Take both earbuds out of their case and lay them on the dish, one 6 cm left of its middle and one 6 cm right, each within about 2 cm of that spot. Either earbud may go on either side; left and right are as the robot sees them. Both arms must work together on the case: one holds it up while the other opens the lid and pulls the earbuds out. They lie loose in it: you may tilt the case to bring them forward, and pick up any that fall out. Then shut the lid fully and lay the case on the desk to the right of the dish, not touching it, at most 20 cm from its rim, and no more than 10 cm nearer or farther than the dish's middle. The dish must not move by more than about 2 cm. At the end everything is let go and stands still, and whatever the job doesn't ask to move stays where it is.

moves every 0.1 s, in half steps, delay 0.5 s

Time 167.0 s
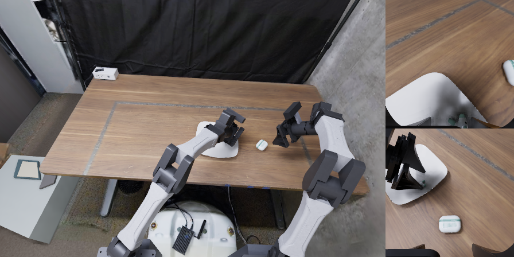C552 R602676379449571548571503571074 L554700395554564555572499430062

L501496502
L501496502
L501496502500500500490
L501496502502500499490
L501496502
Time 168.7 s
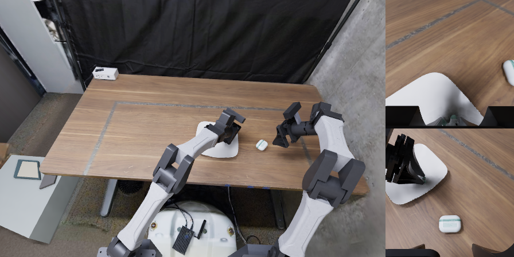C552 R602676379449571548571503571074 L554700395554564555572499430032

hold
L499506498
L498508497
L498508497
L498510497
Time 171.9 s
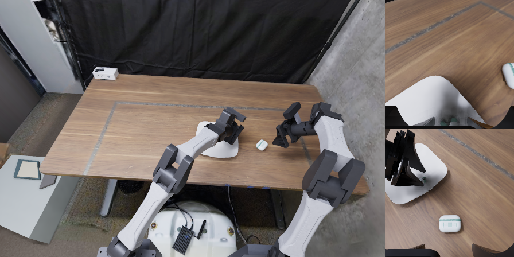C552 R602676379449571548571503571074 L555696396555562556572500430051

L417374481510496493500
L409390484511496491500
L411406493513496490500
L417420493513496490500
L421426490513498490500
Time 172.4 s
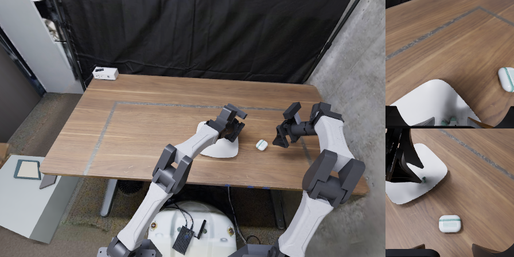C552 R602676379449571548571503571074 L552690394554564555572500431051

L423422486515500491500
L423414486517500489500
L425408487519500488500
L425410492519500488500
L430416491519502488500
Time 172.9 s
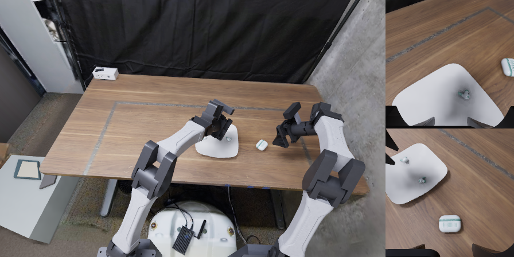C552 R602676379449571548571503571074 L533683389549566557577499436051

L439428489517502489500
L450436488517504492500
L468442492515504493500
L475444494515506493500
L475448494514504492500
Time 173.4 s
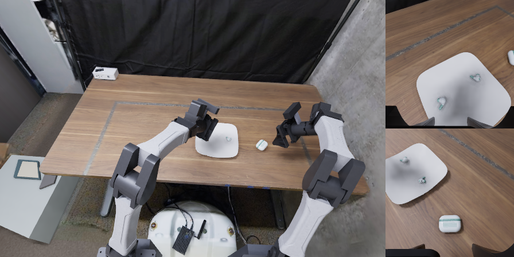C552 R602676379449571548571503571074 L517676385547565560580498439051

L471450492512504493500
L472450494512504493500
L475448494514504495500
L477450490514504495500
L477454490514504495500
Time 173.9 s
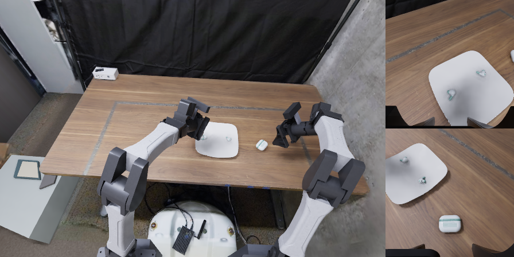C552 R602676379449571548571503571074 L511673383546565561580498440051

L480456490511504494500
L485458494511504494500
L489458496511504494500
L492458493511506494500
L492458493512506496500
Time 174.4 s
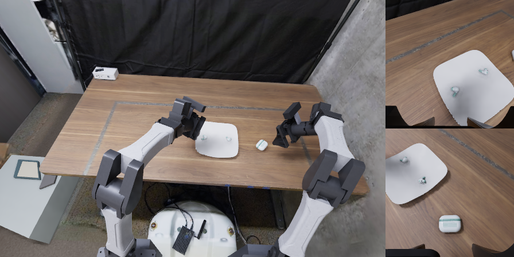C552 R602676379449571548571503571074 L507672382546564562581499441051

L491458495512506496500
L492462496512504496500
L497472500509502495500
L501488502505502496500
L502502503
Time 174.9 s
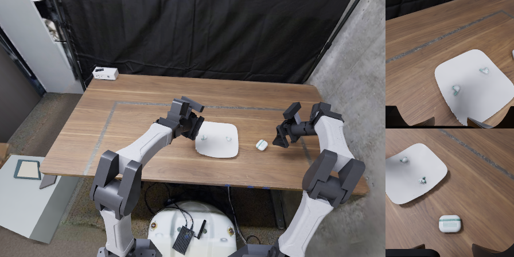C552 R602676379449571548571503571074 L506671382546564561581498441051

L501508502
L500508503
L500508503
L500508503
L500508503
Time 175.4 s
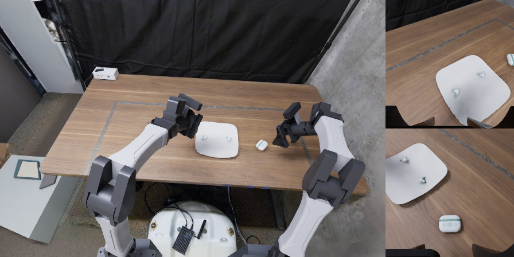C552 R602676379449571548571503571074 L505665381549559564579499439051

L498508501
L500508500
L500508500
L500508500
L500508500
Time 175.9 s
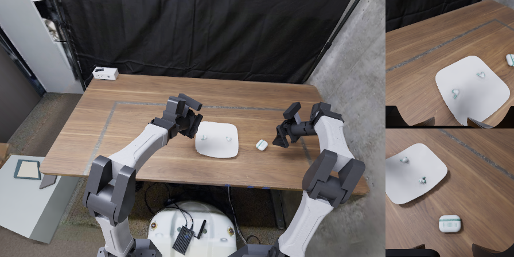C552 R602676379449571548571503571074 L505665381549559564579499439051

L500508500
L500508500
L500508500
L500506500
L500506500
L500506500
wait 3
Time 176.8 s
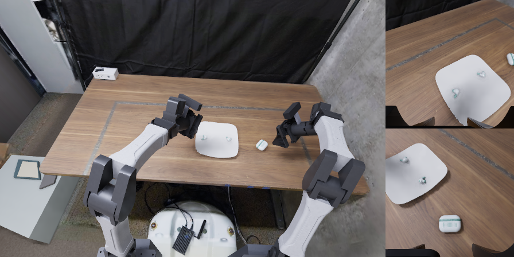C552 R602676379449571548571503571074 L505666381549559564579499439051

done
